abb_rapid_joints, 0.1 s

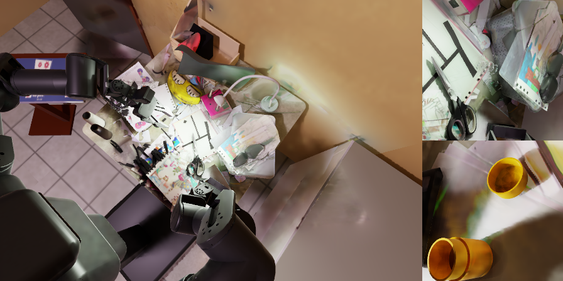R joints -115 -9 164 -130 33 35 42, 374 -155 26, 49 -9 -86, -20 95 -22, 101. L joints -40 73 -44 -128 56 45 -25, 407 162 171, 29 -64 -71, -91 -41 0, 42. Camera 323 -159 892, 19 19 -96, 70 -71 0
T_ROB_R: MoveAbsJ [-115.1,-8.9,164.1,-130.1,32.6,35.5,41.6], vmax, fine, tool0;
T_ROB_R: g_MoveTo 101.2;
T_ROB_L: MoveAbsJ [-39.6,72.9,-44.3,-127.6,56.2,45.0,-25.2], vmax, fine, tool0;
T_ROB_L: g_MoveTo 41.6;

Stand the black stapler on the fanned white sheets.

T_ROB_R: MoveAbsJ [-114.2,-9.3,164.0,-129.6,32.9,35.4,41.8], vmax, fine, tool0;
T_ROB_R: g_MoveTo 59.8;
T_ROB_L: g_MoveTo 41.9;
